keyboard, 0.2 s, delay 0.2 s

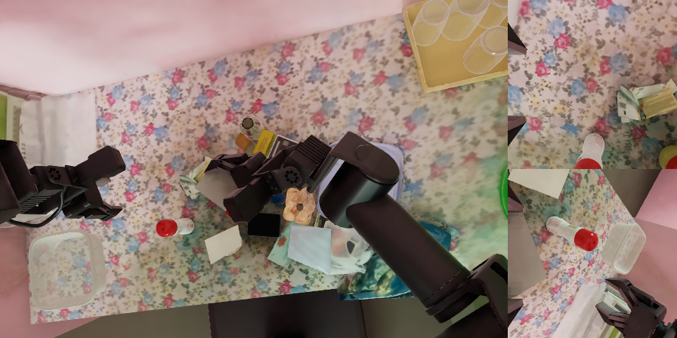R -226 702 45, -84 51 -16, -40 -40 83, 82. L -477 710 34, 1 100 -1, 47 -1 -88, 61. Camera 870, -22 97 12, 98 22 0

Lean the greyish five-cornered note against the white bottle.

R> a15 f3 s25 i6 q5 l1 x11 L> a9 f2 w4
